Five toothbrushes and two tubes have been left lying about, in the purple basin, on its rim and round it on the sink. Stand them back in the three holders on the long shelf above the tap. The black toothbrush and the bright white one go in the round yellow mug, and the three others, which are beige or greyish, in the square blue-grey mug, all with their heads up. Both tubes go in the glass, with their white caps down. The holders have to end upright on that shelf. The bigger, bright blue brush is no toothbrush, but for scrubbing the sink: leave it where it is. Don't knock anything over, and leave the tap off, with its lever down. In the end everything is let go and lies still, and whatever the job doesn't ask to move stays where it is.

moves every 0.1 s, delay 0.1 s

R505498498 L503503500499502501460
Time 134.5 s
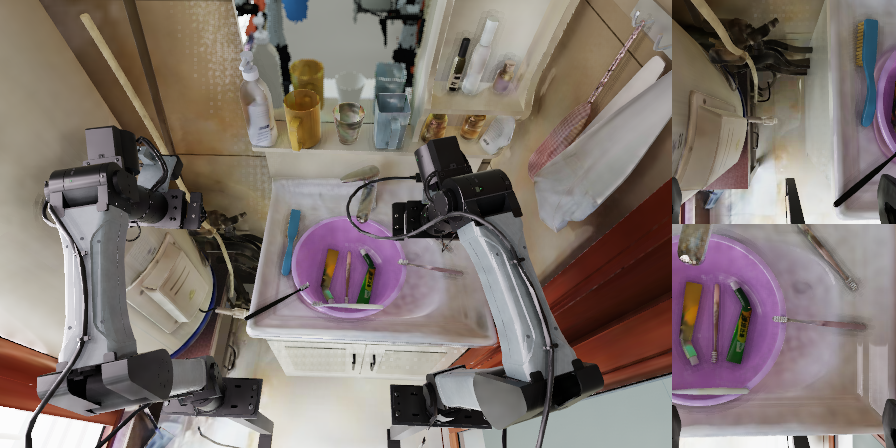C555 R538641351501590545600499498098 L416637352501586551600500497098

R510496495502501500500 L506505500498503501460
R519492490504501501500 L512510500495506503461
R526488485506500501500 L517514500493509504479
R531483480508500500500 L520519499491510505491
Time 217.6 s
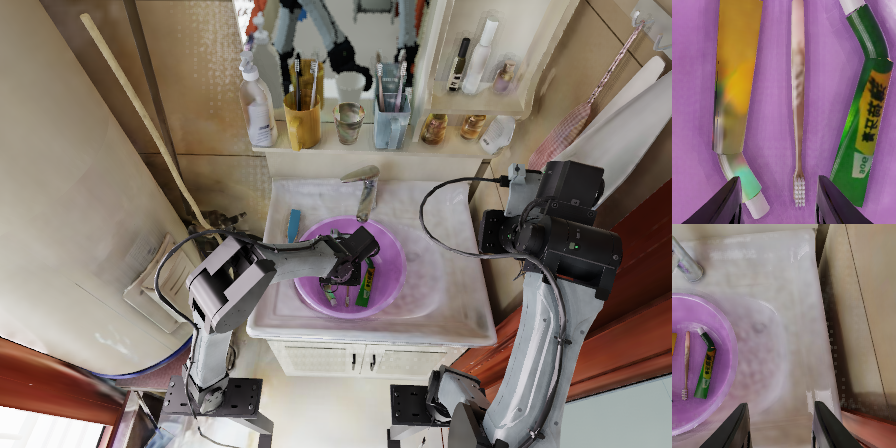C555 R566626340506575565599503488031 L498713357503592538600499494038

R499507487498498499500 L512497505503500499500
R498507487 L511495505503500498500
R499507487498499499500 L511495505503500498500
R499507487 L510496504503500499500
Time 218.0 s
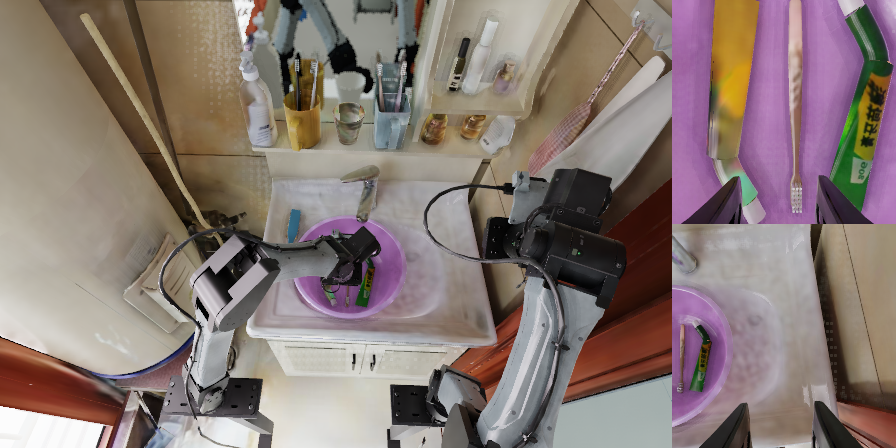C555 R567627337507577564599502487031 L498714357503592538600499495038

R499507487498499499500 L510496504
R499508487 L508496503
R498506490 L504498502
R497505492 L502499501
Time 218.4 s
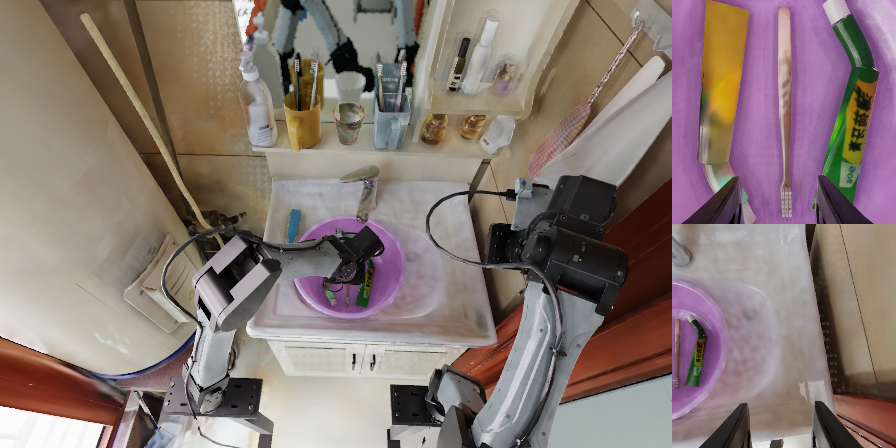C555 R568629335508577563599502486031 L500713358504592540600498495038

R496504494
R496504494
R496504494
R496504494
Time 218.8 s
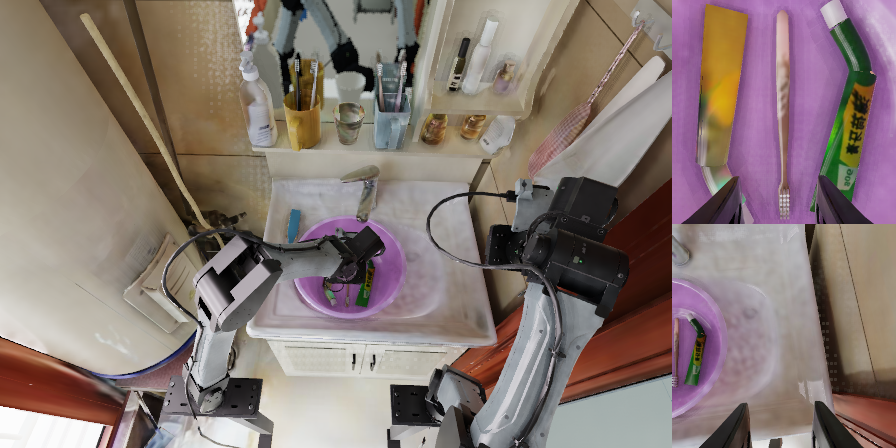C555 R568629334508578563599501486031 L501713358504591541600498495038

R497503496
R498502498
hold
hold
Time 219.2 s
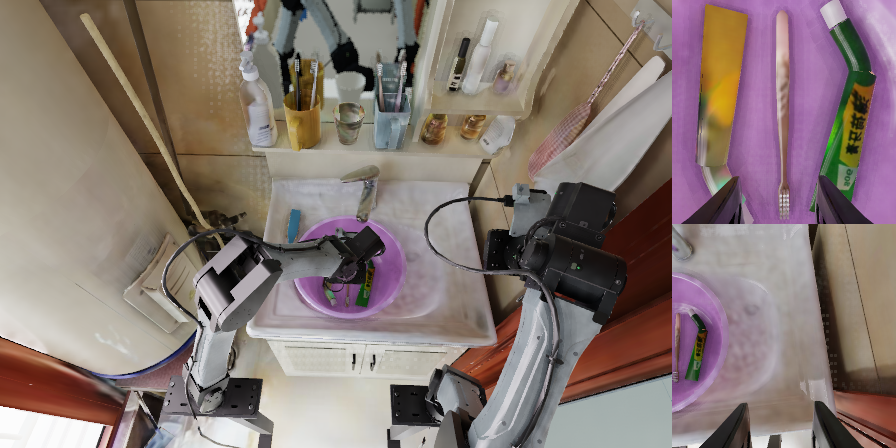C555 R567630333507578563599501488031 L501713358504591541600498495038

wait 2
L501505504
L502510508
L503521515
L503528521501500500500
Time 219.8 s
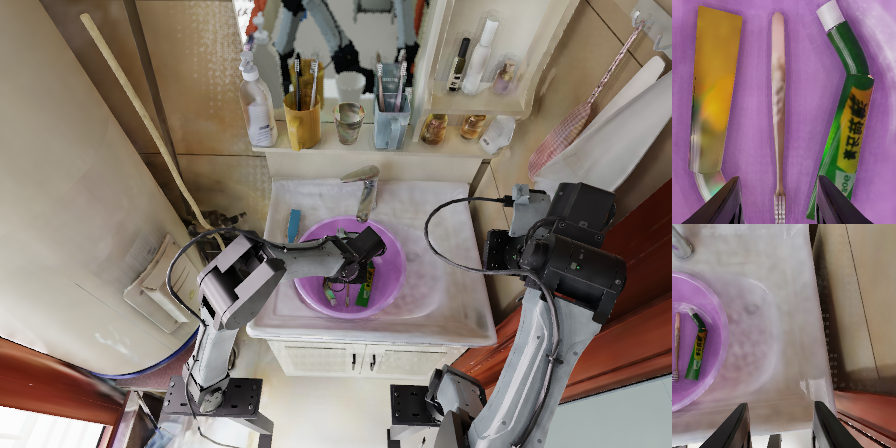C555 R567630333507578562599501488031 L502715360504591541600497495038

L501532524
L497530524
L496521519
L497516517
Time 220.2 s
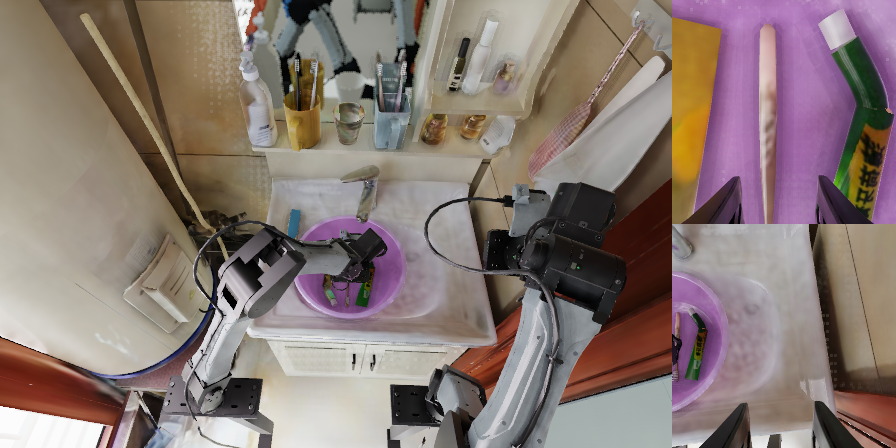C555 R567630333507578562599501488031 L504726366504591542600498496038

L499513515
L498513514
L496510510
L497509509
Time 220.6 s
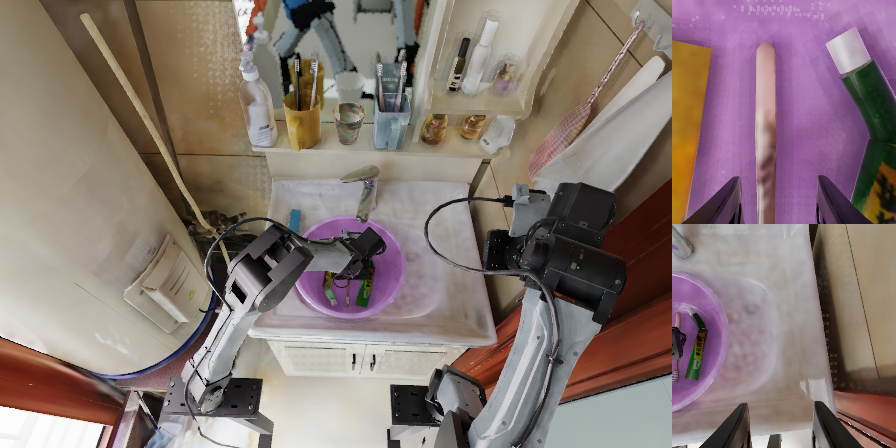C555 R567630333507578563599501488031 L504730370504590542600498496038

L498507509
L498508509
L497509508
L497507506
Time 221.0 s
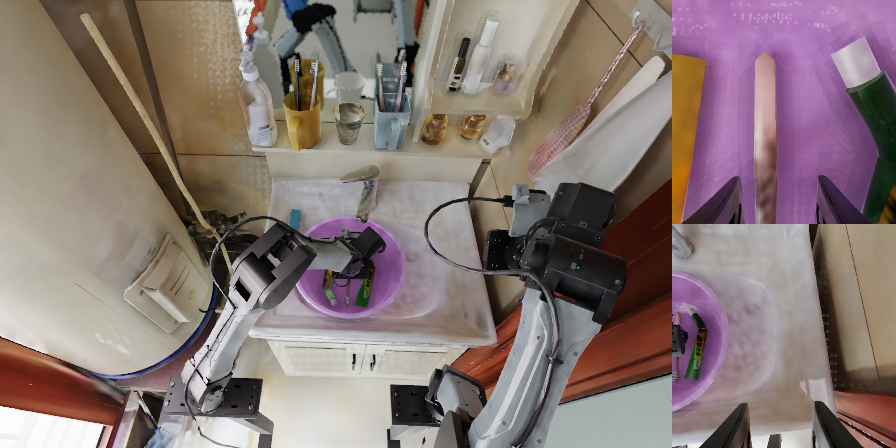C555 R567630333507578563599501488031 L505732372504590543600498496038

L497507506
L498507507
L498505506
L497504504
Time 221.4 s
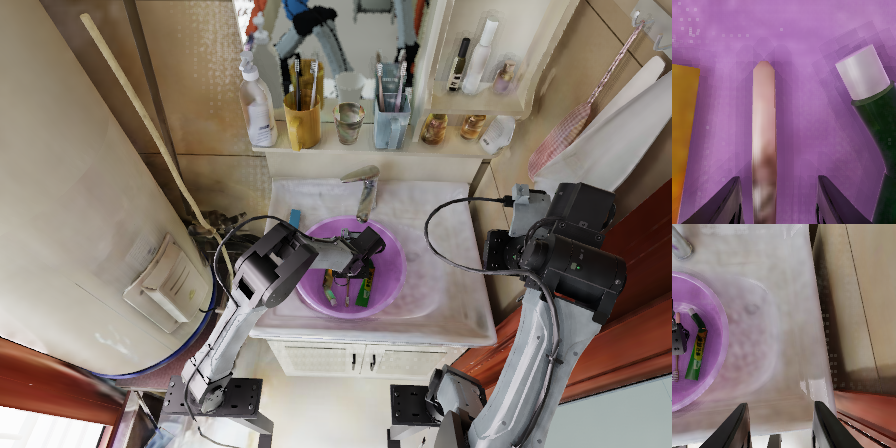C555 R567630333507578563599501488031 L505734373503590543600498496038

L497502503
L497502503
L497502503
L497502503
L497502502
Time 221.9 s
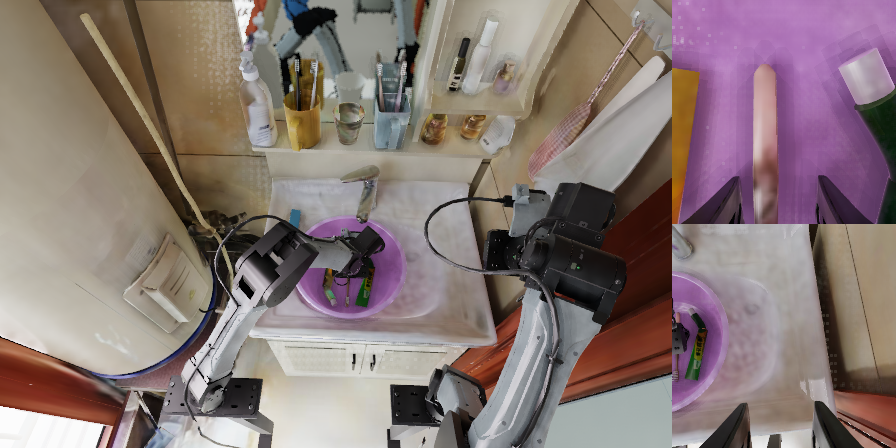C555 R567630333507578563599501488031 L504735374504590542600498495038

hold
hold
L499502499
L499501499
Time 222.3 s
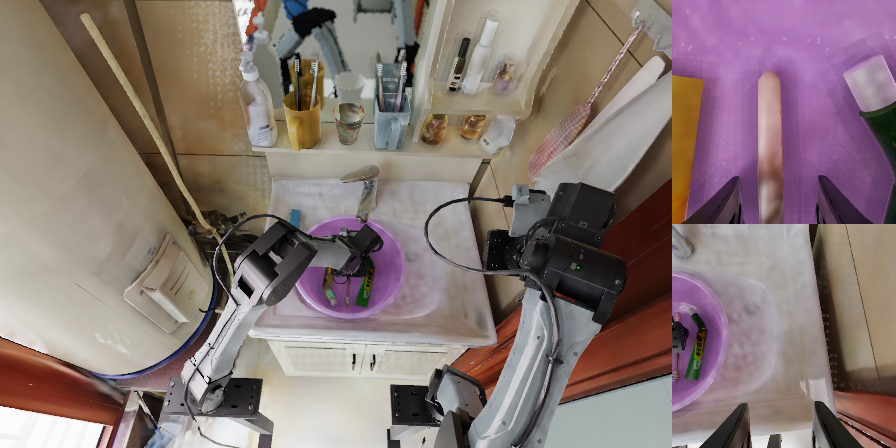C555 R567630333507578563599501488031 L504735374504591542600498494038

hold
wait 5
L499501499500500500470
L499501499500500500470
L500501498500500500487
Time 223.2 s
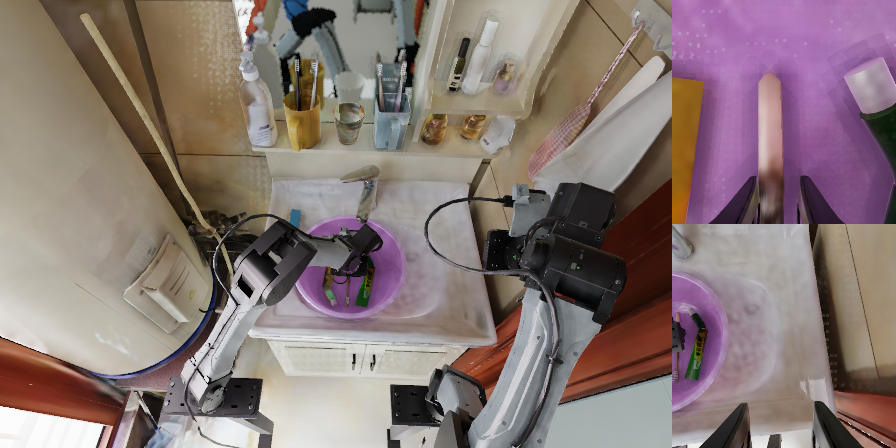C555 R567630333507578563599501488031 L504735375505591542600497494016

L499501498
L499501498
L499502498
L497497496
L495493495
L491484493500500501489
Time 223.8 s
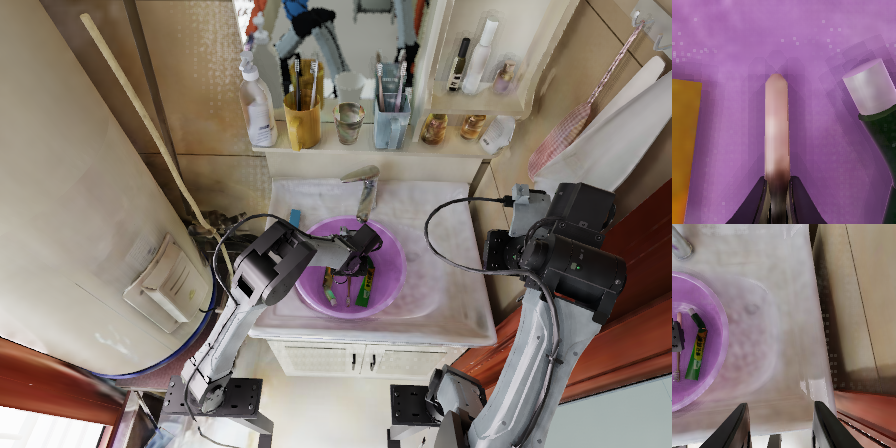C555 R567630333507578563599501488031 L504735375505591542600497494011

L487475490500500501489
R499500501501499500512 L482463492499499498490
R497499501502498500512 L479452496498497495490
R497499501502498500506 L487456503500497494490
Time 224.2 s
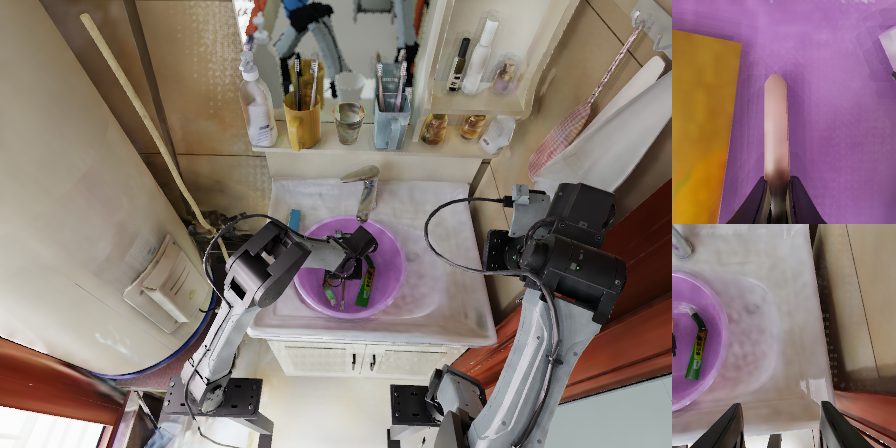C555 R567630333507578562599501488040 L499732370503592538600499495011

R495498503504496500500 L491453505499496490490
R493498505505494500500 L491453501495496489490
R491498505506493500500 L490451500493495488490
R488498505508490499500 L496445501493494484490
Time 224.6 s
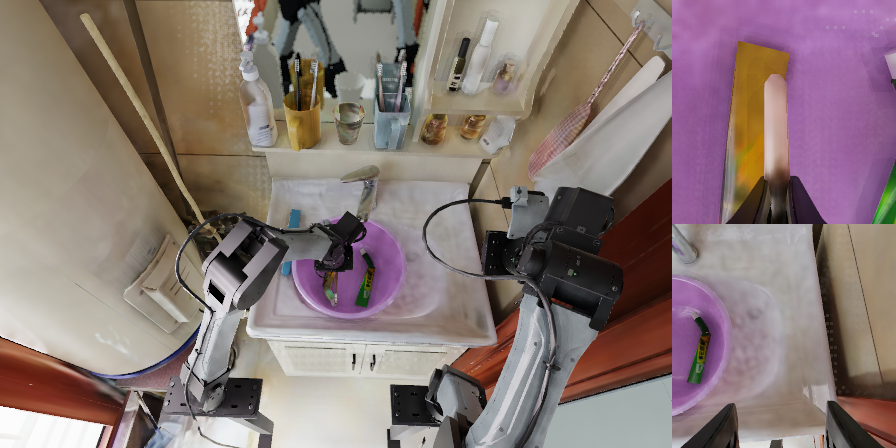C555 R566630333506575565599502489043 L493721370506594533600494500011

R485498505509487499500 L502441499493493481490
R485498505508488499500 L508444500495494482490
R482497506510485498500 L514440499494493480490
R480497507512483498500 L515438496492492479490
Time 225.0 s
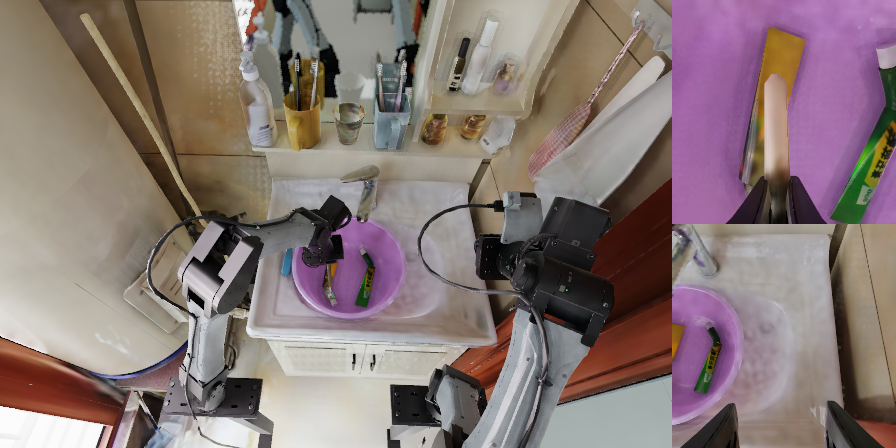C555 R563629334501570571600501497043 L489712369513596524599485508011

R482497506510485498500 L514446497494493482490
R480497506511483499500 L517444496494492480490
R478497507513482498500 L518442492491492480490
R481498505510485499500 L515450495494493483490
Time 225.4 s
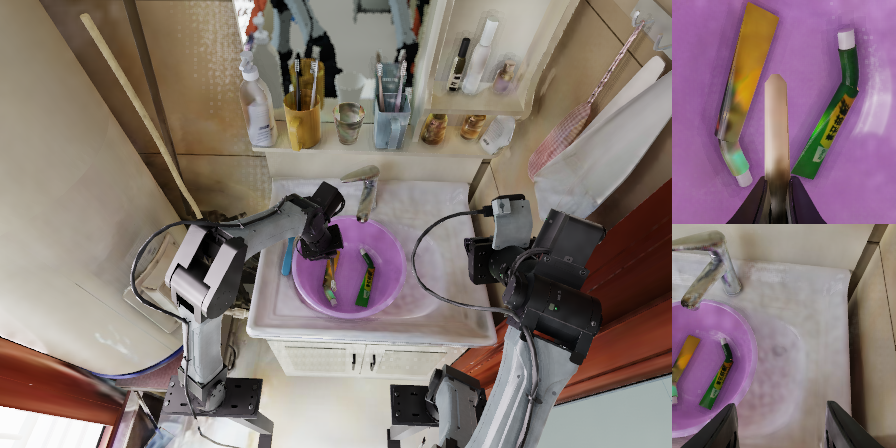C555 R557628336491559580599498512043 L490700365525596513594472518011

R479497503511484498500 L519446496494492481490
R478497505513482498500 L520443491491492480490
R475497504515480498500 L522437488488491478490
R472497504516478498500 L525433488487490476490
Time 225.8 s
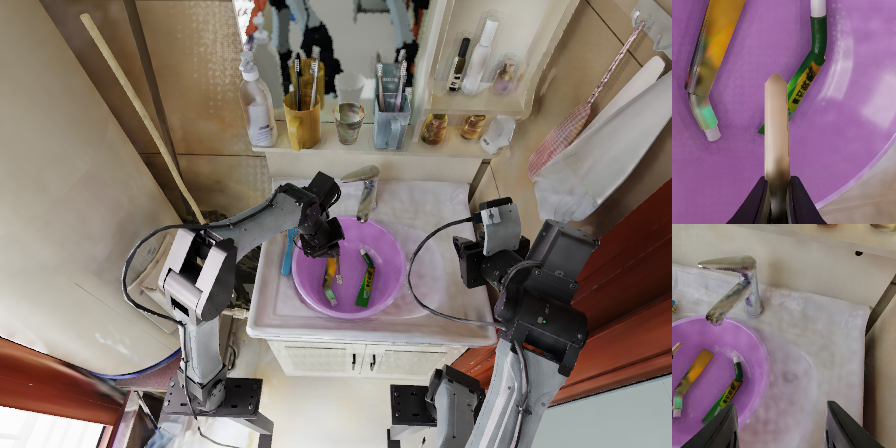C555 R552627337481548585597494525043 L494691362537593504588463529011

R472497503517477498500 L527433488486490476490
R471497501516477497500 L527434487485490476490
R471497499516477497500 L527434488484491476490
R472497498516477497500 L526433487483491476490
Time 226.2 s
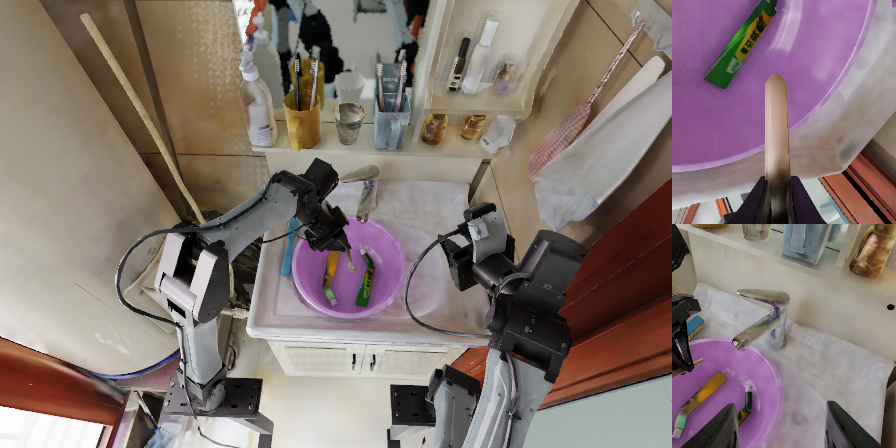C555 R544627338465533587590485542043 L500679359554584494577454544011

R472498497516477498500 L525432488483492477490
R472498496516477498500 L524432487481492478490
R472499495515477497500 L521434489482493479490
R473499494514477497500 L518440489483495481490
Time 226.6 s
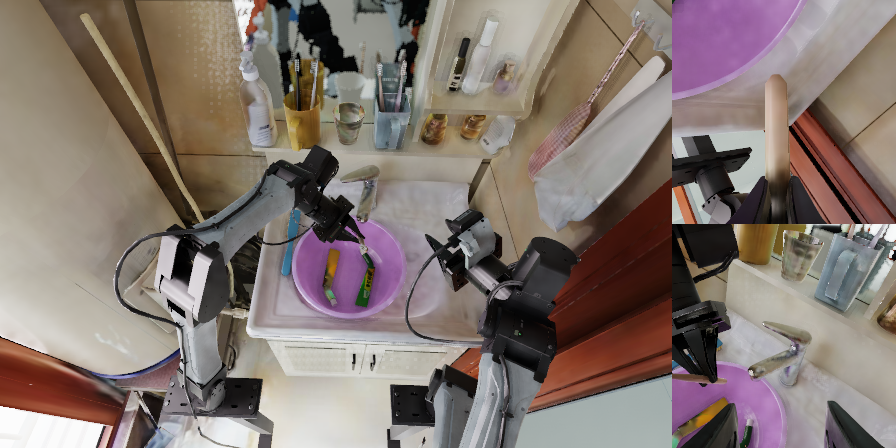C555 R538626338449519584579473555043 L507666358569571487563449559011

R479500494510483498500 L512452491487497486490
R480500494509484498500 L510456493489497487490
R481500494509485498500 L509460494490498488490
R484501495507487498500 L508464495491498490490
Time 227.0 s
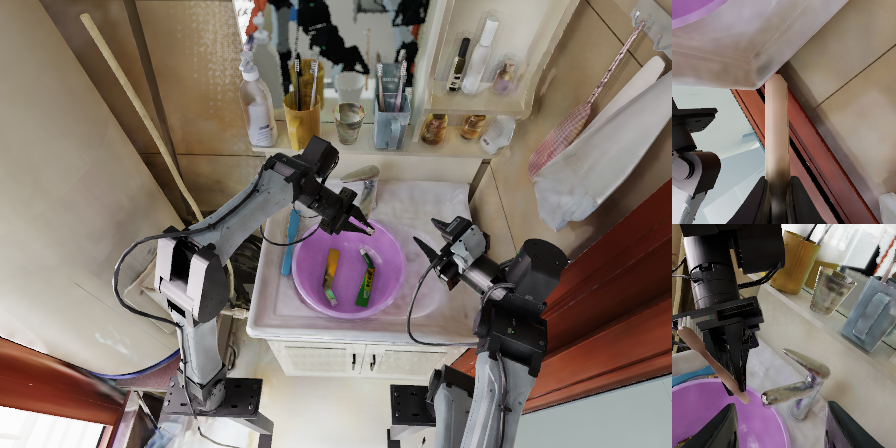C555 R532626337436510576569464563043 L511657356578560481555451568011

R485502496506488499500 L507464496493498490490
R486500498506489498500 L507467497494499491490
R486502499505490499500 L505469497495499492490
R491503500503493500500 L504472497497500493490
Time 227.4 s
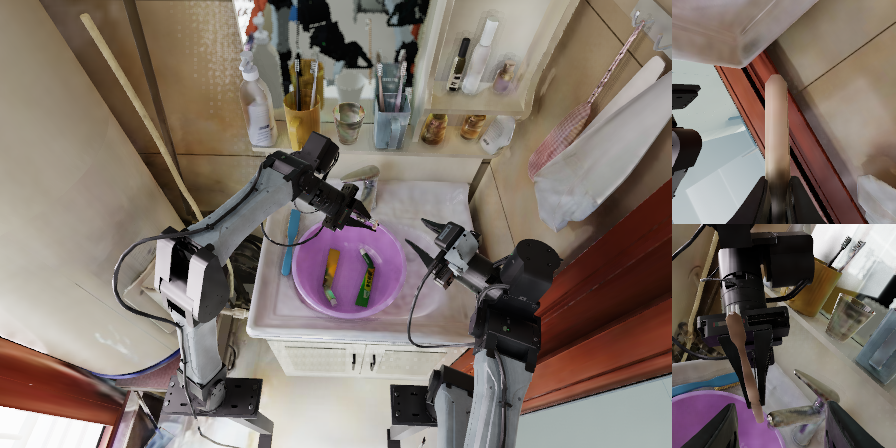C555 R528625336428505569560456567043 L513652356581554479550453573011

R492504502500495500500 L503477497497500494490
R492504503499495500500 L503477498498500494490
R491502505501495500500 L503477498499500494490
R493502506501497500500 L503478498499500494490
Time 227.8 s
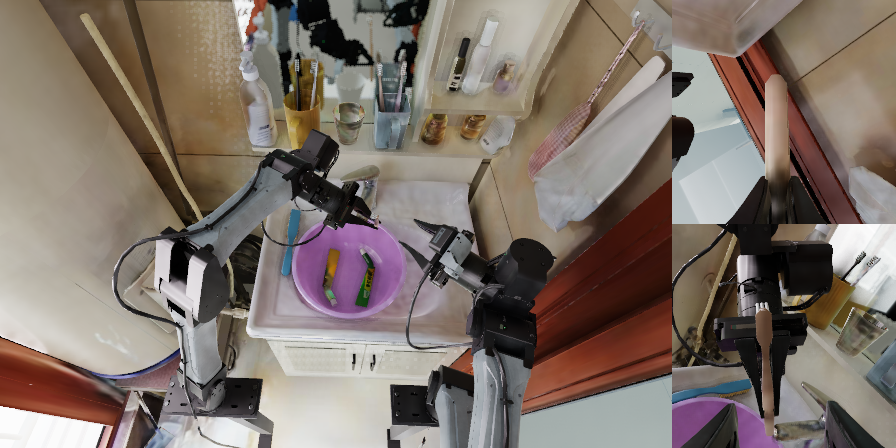C555 R525626335424504565556454569043 L513650355583552478549455575011

R496504505 L502479498499500495490
R499504505 L501480498500501495490
R500504505 L501481498500501496490
R500504505 L501481498501501496490
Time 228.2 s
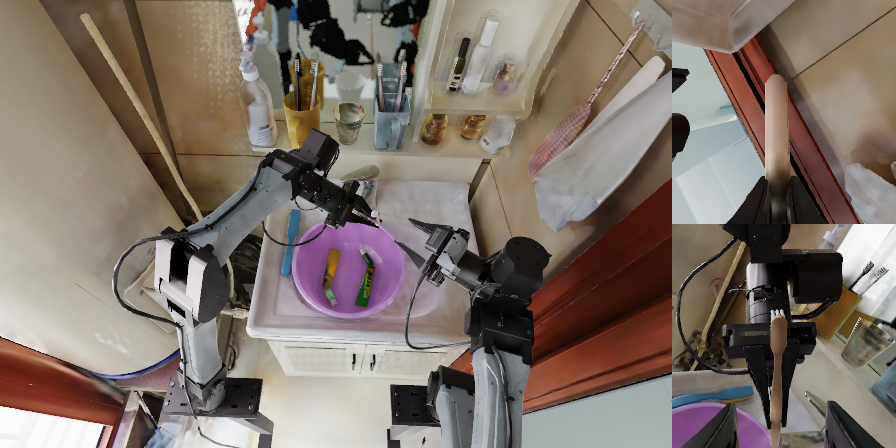C555 R523625335422503562553452570043 L514649356583550478548455576011

R501504505 L501483498500500496490
R501503504 L500488497
R501501503 L499490498
L499491498
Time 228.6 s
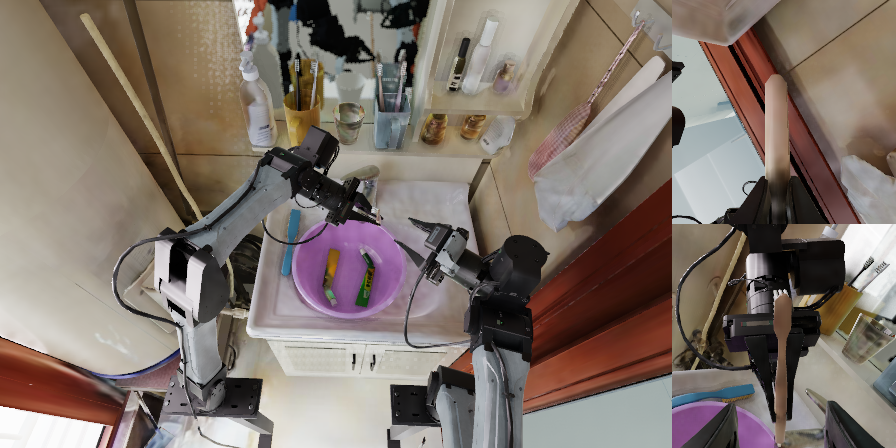C555 R523626336422503562554453570043 L514647355584548477547455576011

L499492499
L499493499
L499494499
L499494499
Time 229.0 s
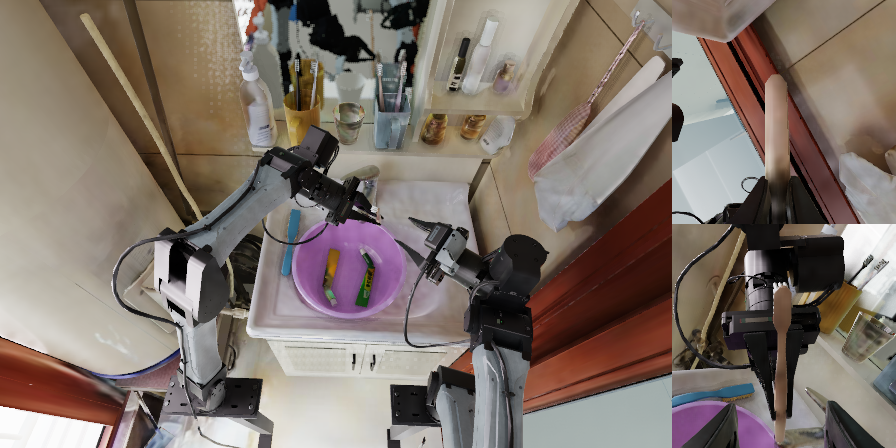C555 R524626337422503563554454570043 L514646355585548477546455576011

L499496499
hold
hold
hold
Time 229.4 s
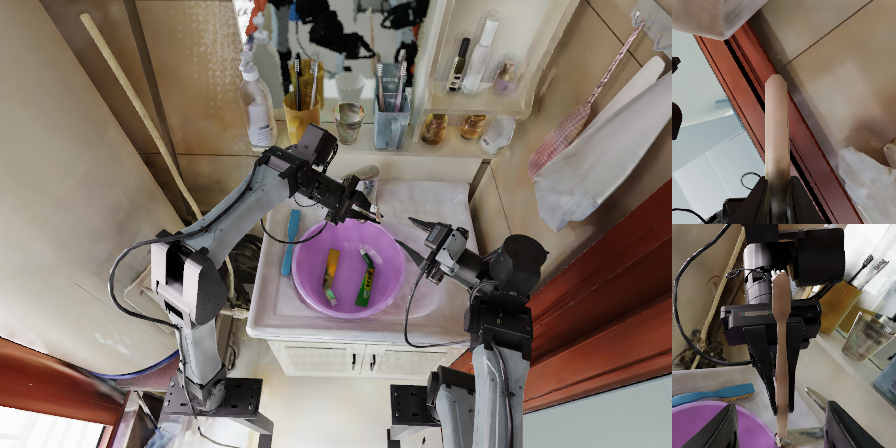C555 R524626337422503563554454570043 L514645355585547477546453576011

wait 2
R497500502
R495501506
R490503513498501501500
R487505519496502501500
R486506521496504502500
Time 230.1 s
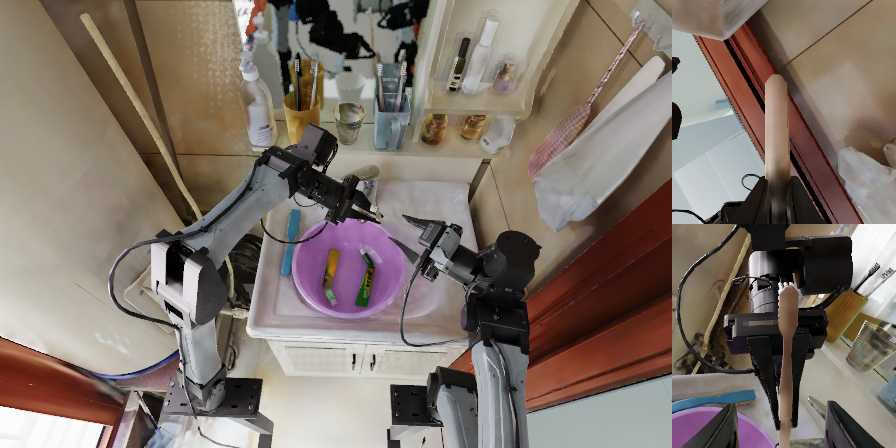C555 R520626338420503560552453571043 L514645355585547477546453576011

R489504520498505501500
R492503517498506501500
R496504514498505501500
R497502512498505500500
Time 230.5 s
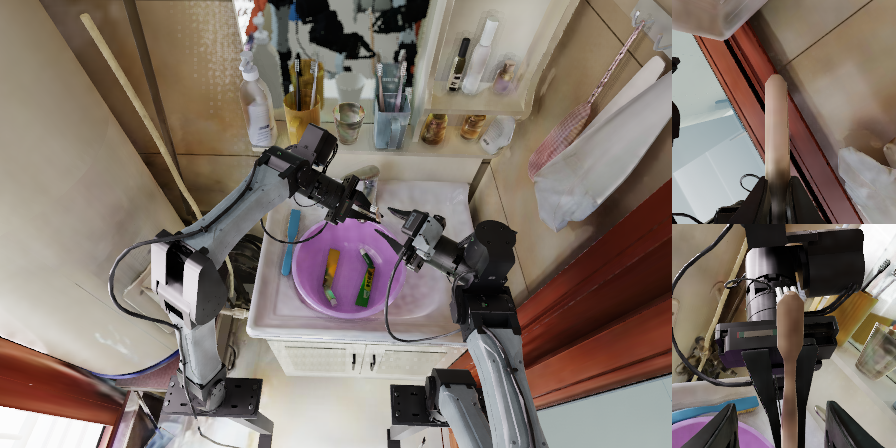C555 R515627343420503560552455572043 L514645355585547477546453576011

R497502509499504500500
R496500508
R497498508
R496498508
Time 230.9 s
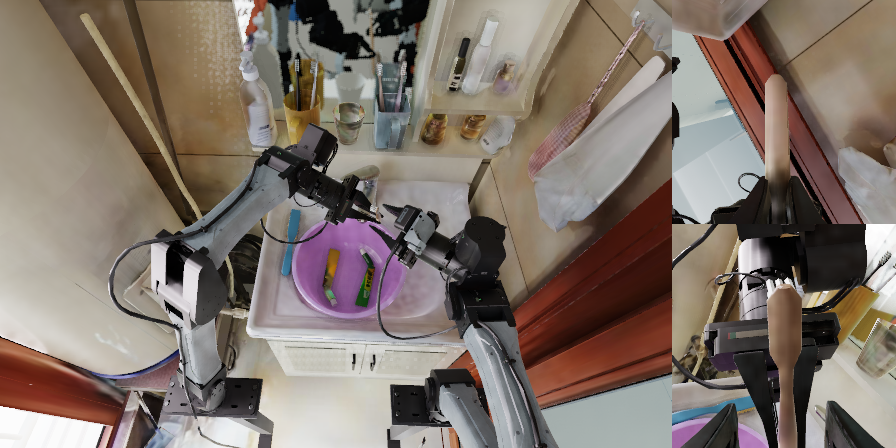C555 R513628346421504562554456572043 L514645355585547477546453576011

R497498507
R499496504501502501474
R501495502501502501474
R501495501501501500487
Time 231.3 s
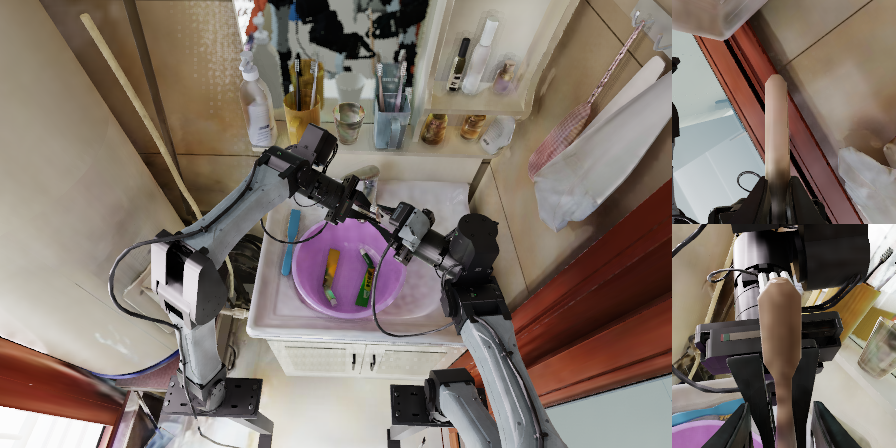C555 R511629348422504562554456571024 L514645355585547477546453576011

R501496500
R501496500
R501495499
R501495499501501500492
R501496500501501500492
R501497500
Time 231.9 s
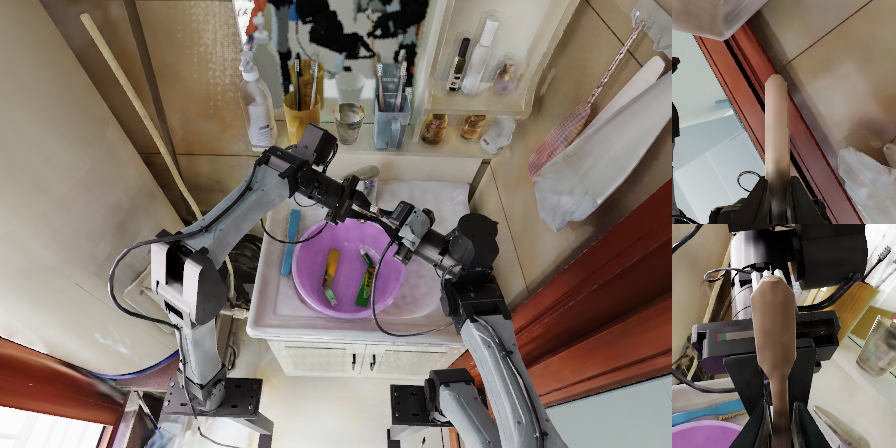C555 R511629348422505563555456571013 L514645355585547477546453576011

R500498500
R500498500
R500498500
R500497500501500500489
R500498500501500500489
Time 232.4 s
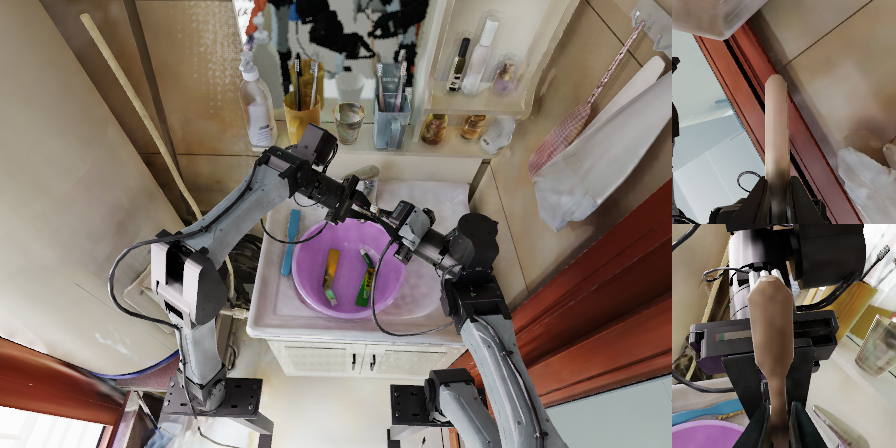C555 R511629348423505563555456571011 L514645355585547477546453576011

R500498500500500500490
R500498500500500500490
R500498500501500500490
hold
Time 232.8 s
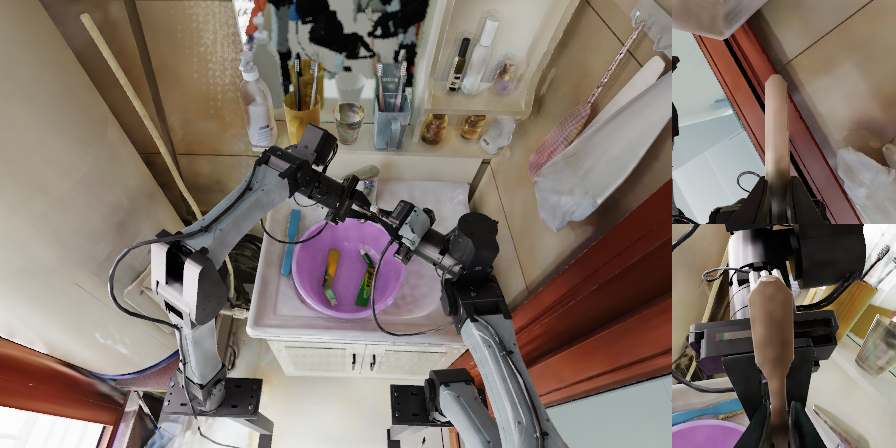C555 R511629349423505563555457571011 L514644355585547477546454576011

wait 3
L500501500501501500524
L500501500501501500524
L500501500500501500517
hold
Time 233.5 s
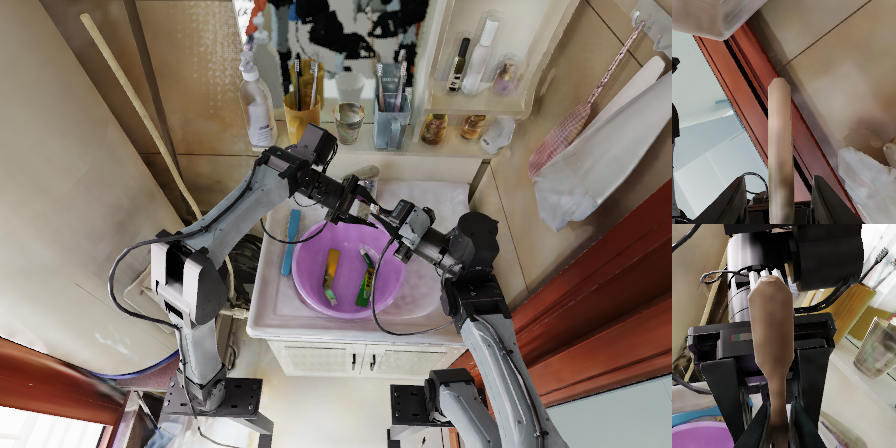C555 R511628349423504563555456571011 L514645355585547478546453575033

hold
hold
L497498502
L493496504
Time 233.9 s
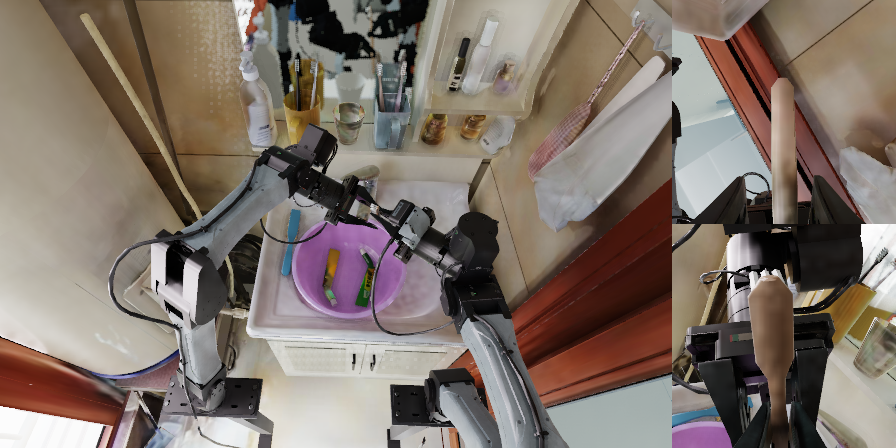C555 R511628349423504563555456571011 L514645355585547477546453575034

L486491507
L481489509
R504501497 L473489509504501500500
R508501493 L468491508507502501500
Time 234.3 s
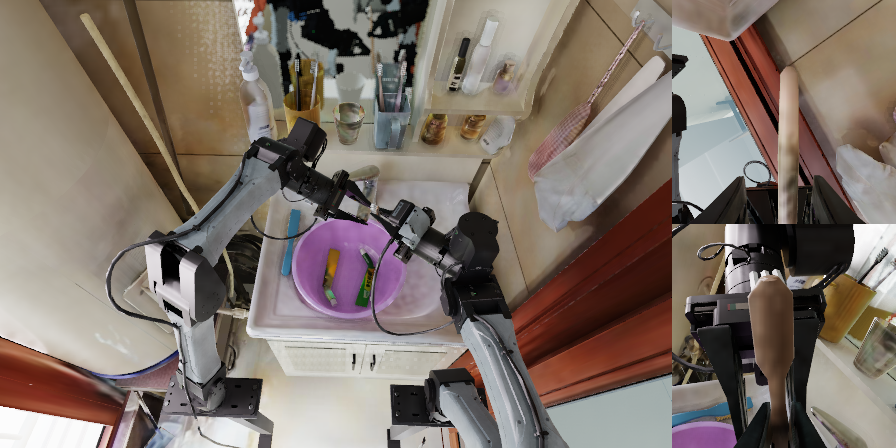C555 R511628349423504563555456571011 L509642356584549478546456577034

R510492494499501501491 L464497506513504504500
R509483496499502502491 L462503505519505507500
R506482497499502502491 L472507505519505507500
R506472502499504504491 L471508503521506509500
